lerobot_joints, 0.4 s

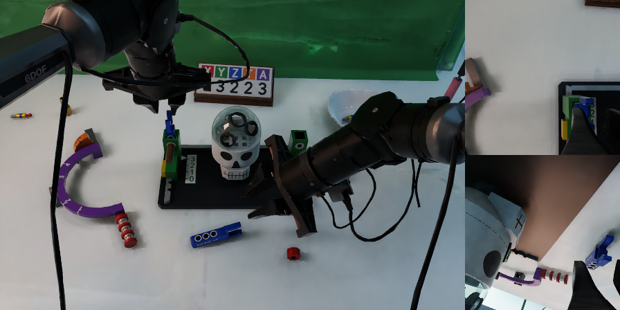R joints 24 114 -71 54 44 53, 348 -13 61, 5 62 -78, -91 -29 -29, 27. L joints -25 118 -105 12 60 -31, 473 127 141, 40 2 -92, 3 -100 0, 18. Camera 17 30 537, 67 -1 -75, 1 -100 3
{"right_j1.pos": 23.9, "right_j2.pos": 113.5, "right_j3.pos": -71.3, "right_j4.pos": 53.9, "right_j5.pos": 43.5, "right_j6.pos": 53.0, "right_grip.pos": 27, "left_j1.pos": -25.1, "left_j2.pos": 118.0, "left_j3.pos": -104.6, "left_j4.pos": 11.8, "left_j5.pos": 60.0, "left_j6.pos": -30.6, "left_grip.pos": 18}

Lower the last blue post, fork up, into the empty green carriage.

{"right_j1.pos": 21.5, "right_j2.pos": 119.4, "right_j3.pos": -78.5, "right_j4.pos": 51.9, "right_j5.pos": 56.5, "right_j6.pos": 62.3, "right_grip.pos": 28, "left_j1.pos": -25.1, "left_j2.pos": 118.0, "left_j3.pos": -104.6, "left_j4.pos": 11.8, "left_j5.pos": 60.0, "left_j6.pos": -30.6, "left_grip.pos": 18}
